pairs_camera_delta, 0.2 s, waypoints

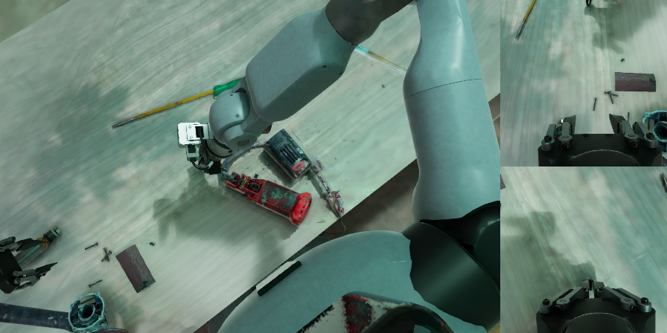R -116 -1 1027, -32 26 91, -18 -96 22, 7. L -403 173 867, 34 -5 94, 60 78 -17, 51. Camera 1011, 0 -22 -98

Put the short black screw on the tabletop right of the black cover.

R: position x=+3 y=+0 z=+2 rotation rx=+0.3 ry=+0.3 rz=-0.1 grip=-7 | L: position x=+0 y=+0 z=+0 rotation rx=-0.1 ry=+0.0 rz=+0.0 grip=+1
